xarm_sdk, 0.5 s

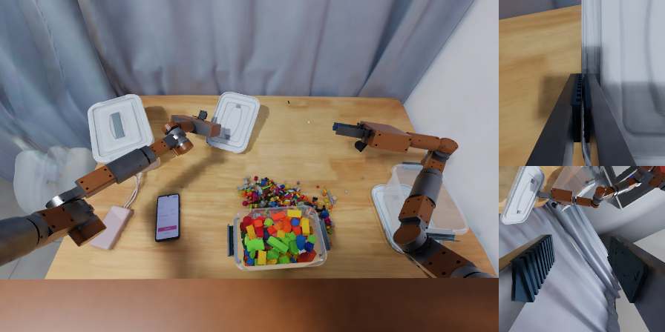R 541 -261 277, 22 98 0, -80 18 57, 47. L 754 165 79, 70 -23 -67, -32 -95 0, 1. Base. Camera 64 -2 783, 57 0 -82, 0 -100 0
right.set_servo_cartesian([540.8, -261.4, 276.5, 89.7, 55.3, 167.0])
right.set_gripper_position(450)
left.set_servo_cartesian([753.5, 165.5, 78.7, -179.6, -47.8, -18.9])
left.set_gripper_position(14)
base.move(0.0, 0.0, 0.0)

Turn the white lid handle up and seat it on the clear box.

right.set_servo_cartesian([543.2, -261.9, 274.6, 89.8, 52.4, 167.0])
right.set_gripper_position(448)
left.set_servo_cartesian([751.4, 164.3, 88.9, -179.7, -53.7, -18.9])
left.set_gripper_position(0)
